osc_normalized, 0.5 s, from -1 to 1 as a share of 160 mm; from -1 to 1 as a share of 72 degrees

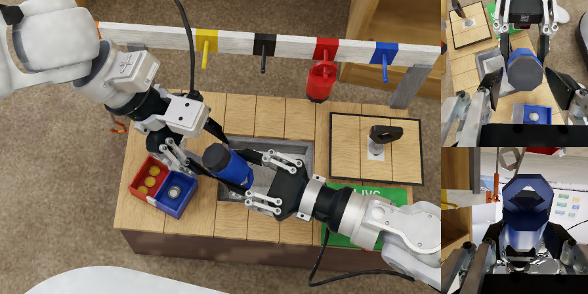R 392 56 392, 20 97 -14, -98 19 -9, 44. L 392 70 415, -5 -63 -78, -98 20 -10, 56. Camera 90 -6 1184, 38 9 -92, 22 -97 0

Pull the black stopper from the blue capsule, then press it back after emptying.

[0.002, 0.003, 0.005, 0.000, 0.000, 0.000, 1.00, 0.015, 0.270, 0.322, 0.001, 0.003, -0.002, -0.16]
